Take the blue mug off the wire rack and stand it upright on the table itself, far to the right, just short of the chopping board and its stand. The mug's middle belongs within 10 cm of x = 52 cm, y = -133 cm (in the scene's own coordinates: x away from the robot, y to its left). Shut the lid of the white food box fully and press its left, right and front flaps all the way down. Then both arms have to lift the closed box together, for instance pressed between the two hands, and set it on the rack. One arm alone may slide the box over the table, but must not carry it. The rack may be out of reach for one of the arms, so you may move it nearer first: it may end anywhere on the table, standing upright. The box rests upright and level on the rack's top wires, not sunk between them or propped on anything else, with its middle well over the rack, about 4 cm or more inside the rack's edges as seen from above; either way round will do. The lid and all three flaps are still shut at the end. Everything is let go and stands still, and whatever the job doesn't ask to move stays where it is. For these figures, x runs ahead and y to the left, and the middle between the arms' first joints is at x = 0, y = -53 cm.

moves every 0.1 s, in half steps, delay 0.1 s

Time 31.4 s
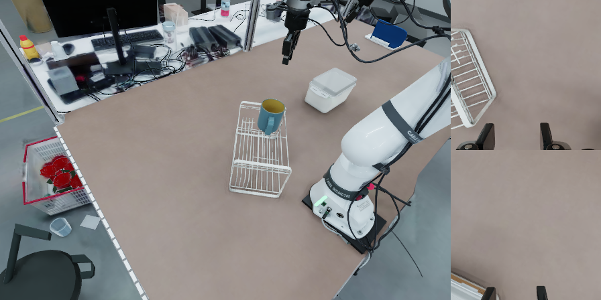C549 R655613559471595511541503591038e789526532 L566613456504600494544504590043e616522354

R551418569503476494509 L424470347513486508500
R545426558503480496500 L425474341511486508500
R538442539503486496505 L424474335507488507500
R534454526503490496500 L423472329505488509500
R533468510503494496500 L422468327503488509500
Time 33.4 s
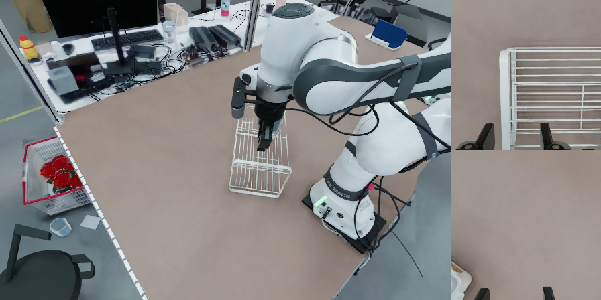C549 R664599574472596508526500597048e795525530 L537628364505600504512496599044e647536327

R494500501 L447472475492504509500
R496500499 L449472475492504509500
L455474478493502507500
L462476483495502503500
L473482489
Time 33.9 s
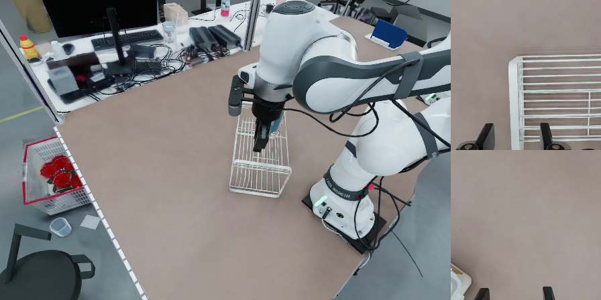C549 R663598574471595508526500597048e795525530 L533626362501600501514498599044e646535328

L485490495
L494496499
hold
L506498503
L506498503
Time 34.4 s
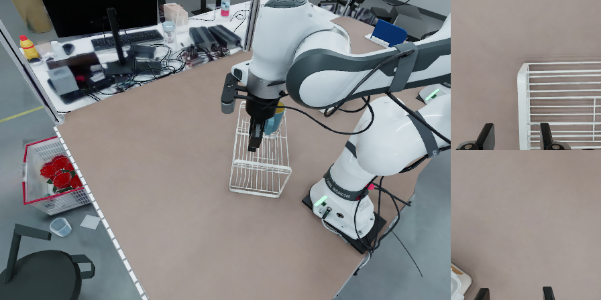C549 R663598574471595508526500597048e795525530 L530625360501600500514500599044e643533330

L506498503
L506498503
L506498503
L506498503
L506498503
L506498503
L506498503
L506498503
L506498503
L508498503
L508500503
L508502503
L506502503
L504502503
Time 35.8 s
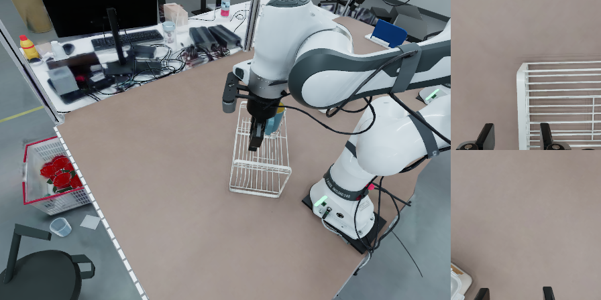C549 R663599574471595508526500597048e795525530 L530625360501600500514500599044e644534329

hold
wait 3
L500514500
L502526500
L504556499
L502582498
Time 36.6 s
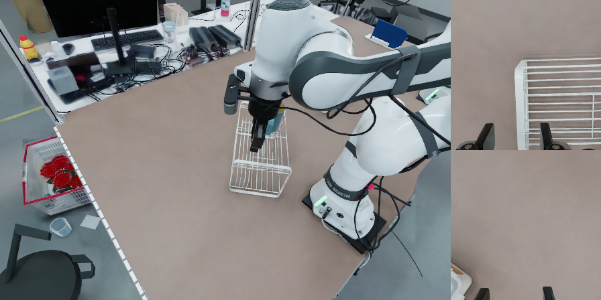C549 R663599574471595508526500597048e795525530 L532626361502600500515499599044e644534329

L499600496
L496608489
L490600486496494499500
L485590481494494499500
L483574479494494499500
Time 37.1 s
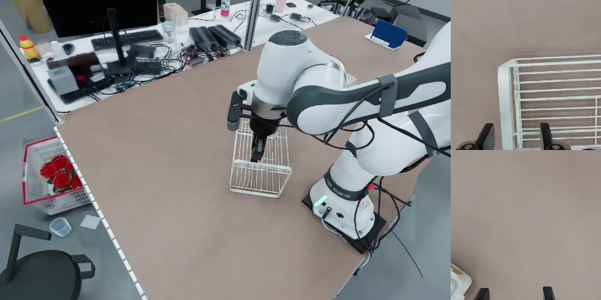C549 R663599574471595508526500597048e795525530 L534641363501600503516497599044e643533329

L481562479494494499500
L482548477494494499500
L484538477494494499500
L484528477494494499489
L484522477496496499489
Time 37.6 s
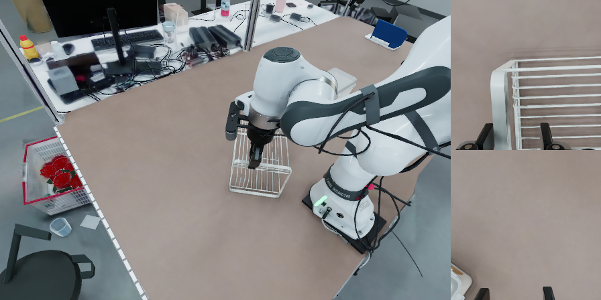C549 R663599574471595508526500597048e795525530 L534648363501600502515498599043e637530331

L483518479496496499490
L483516479496496499500
L485516481496496499500
L485516481496496499500
L487516482496496499500
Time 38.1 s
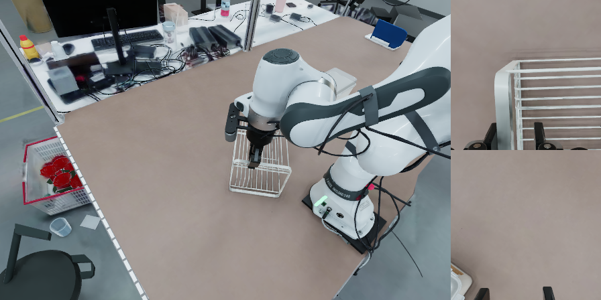C549 R663599574471595508526500597048e795525530 L533649363501600502515498599033e636529332

L490512484
L492506488
L493500495
L494496499498500500474
L498494502500500500474
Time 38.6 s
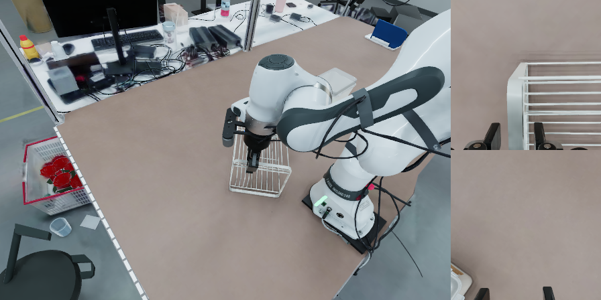C549 R663599574471595508526500597048e795525530 L532652360501600500513499599033e633528334

L500496502500500500475
L504496503500500500490
L504498503
L504498503
L504498503
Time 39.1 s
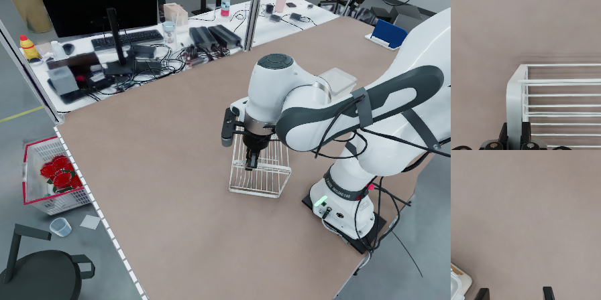C549 R663599574471595508526500597048e795525530 L531651360501600500513500599012e633528334

L504498503
L504498503
L504498503
L504498503
L504498503500500500489
L504498503
L504498503
L504498503
L504498503
L504498503
L504498503
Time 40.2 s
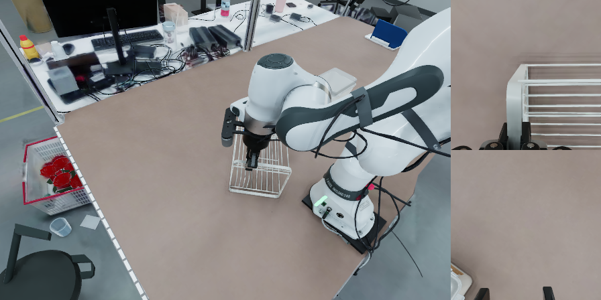C549 R663599574471595508526500597048e795525530 L532651360501600500512500599012e633528334

L502498502
L502498502
L502498502
L502498502
L502498502
L502498502
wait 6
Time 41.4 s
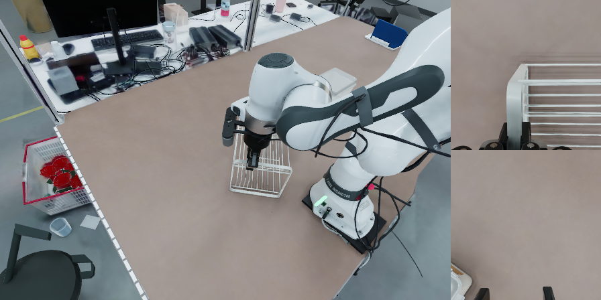C549 R663599574471595508526500597048e795525530 L532651360502600500513500599012e633528334

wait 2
L498498500
L498496500
L498494500
L498490500
L499488508
L499486516
L502486537
L505486556
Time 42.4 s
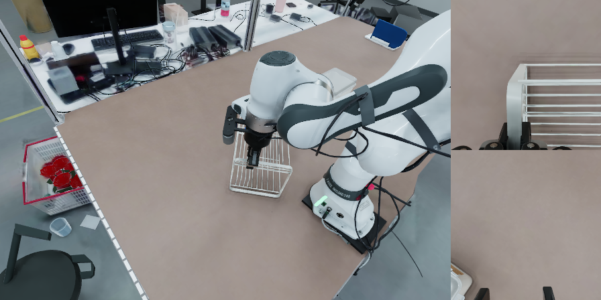C549 R663599574471595508526500597048e795525530 L532650361501600500514500599012e634528333

L506488584500500498490
L507492605
L501496626503502496490
L495500639503506496490
L484502645503510496490
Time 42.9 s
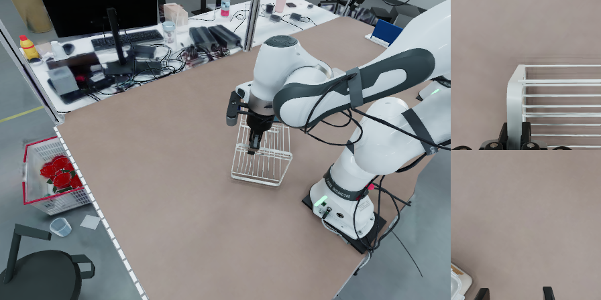C549 R663599574471595508526500597048e795525530 L534647376499600499517501598012e633528333

L468508651503512494490
L458514653501514494490
L452520654499514494490
L451524658497516493490
L453526660497516493490
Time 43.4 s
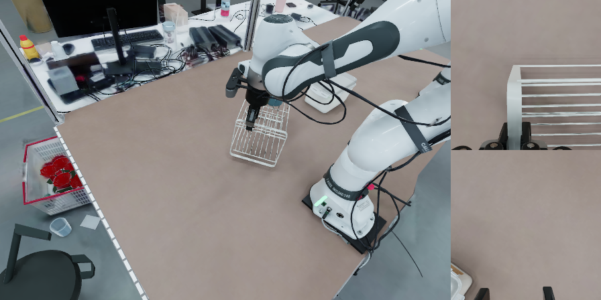C549 R663599574471595508526500597048e795525530 L533645400498600501529500596012e622525338

L459528661497516493490
L462530664497516493490
L470532663499518494490
L474534664499518494490
L480536665499520492490
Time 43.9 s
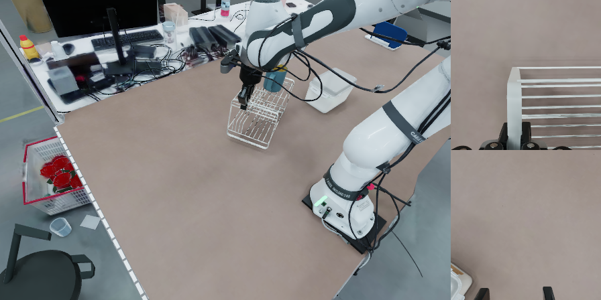C549 R663599574471595508526500597048e795525530 L530644427498600500542501591012e608522353

L485536664499520492490
L490538665499520492490
L497540664499520492490
L505540663498522489490
L511542662498522489490
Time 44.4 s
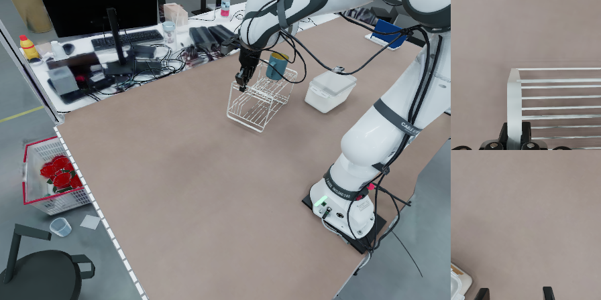C549 R663599574471595508526500597048e795525530 L530643453496600501554501584012e600523369

L515544661498522489490
L520546660498522489490
L524548658498522489490
L528550657498522489490
L535552654498520489490
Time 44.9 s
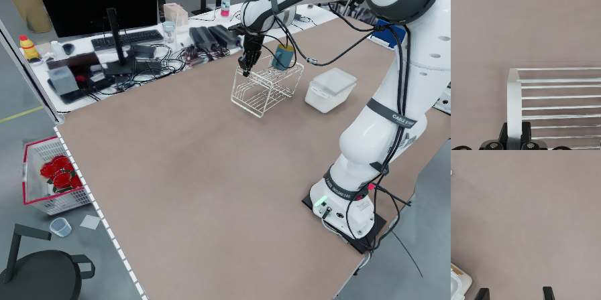C549 R663599574471595508526500597048e795525530 L535642479497600501566502575012e594528383

L541552651496518489490
L550554646495516491490
L557556642495514491490
L569558633495508491490
L576558626495504493490
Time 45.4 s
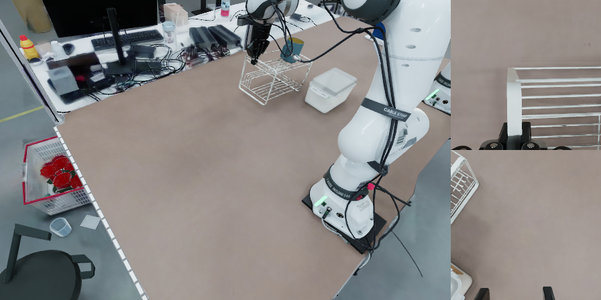C549 R663599574471595508526500597048e795525530 L546641503498600501575501566012e592535397

L583558620495500493490
L588560616495498495490
L591560613495498495490
L591562613494496497490
L584564605494496497490
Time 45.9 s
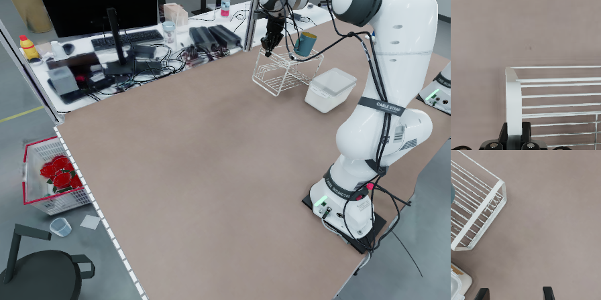C549 R663599574471595508526500597048e795525530 L565640521499600502577499564012e594542407

L576564600494496497490
L560568589494496497490
L548570579496496497490
L532574564496496497490
L520578550494496497490
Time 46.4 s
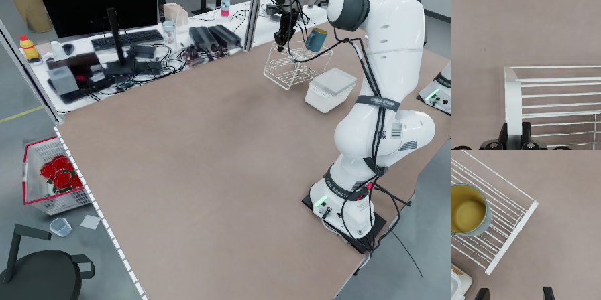C549 R663599574471595508526500597048e795525530 L581639535499600502577499564012e598549416

L506580536494496497490
L498582526494496497490
L495584519494496497490
L493584515494496497490
L494584513494496497490
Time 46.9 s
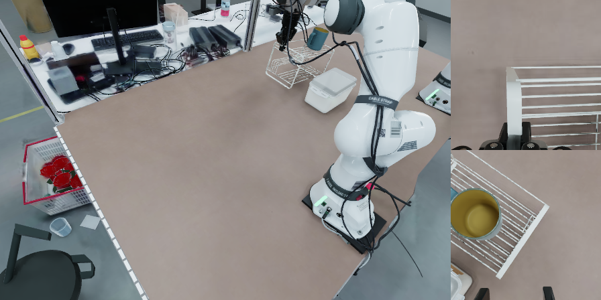C549 R663599574471595508526500597048e795525530 L583641539500600502577499564012e599553420

L494584513494496497490
L494582513494496497490
L493580515496496497490
L493578515496496497490
L493578515
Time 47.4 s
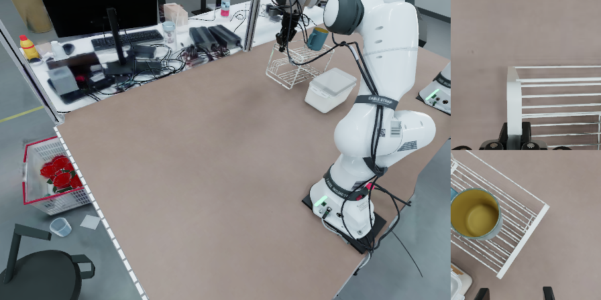C549 R663599574471595508526500597048e795525530 L583642539500600501577499564012e599554420

L493578515
L494576513
L494570509
L497558504494498497490
L498542498
